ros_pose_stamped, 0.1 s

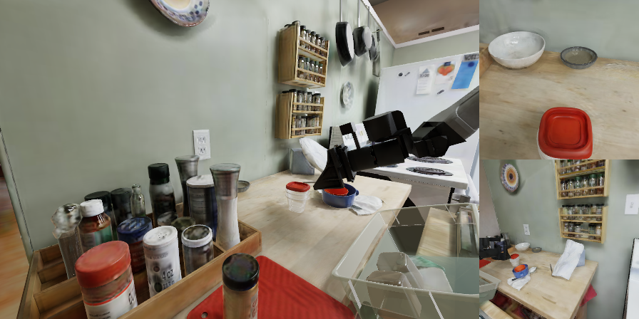R 365 169 108, 91 22 -36, 23 -97 0, 72. Camera 130 688 289, 74 -64 -20, -66 -75 -1
pose: {position: {x: 0.3652, y: 0.1693, z: 0.1079}, orientation: {x: -0.819, y: -0.096, z: -0.562, w: 0.065}}
gripper: {position: 0.0724}

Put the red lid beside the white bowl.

pose: {position: {x: 0.3659, y: 0.1660, z: 0.1009}, orientation: {x: -0.825, y: -0.090, z: -0.554, w: 0.063}}
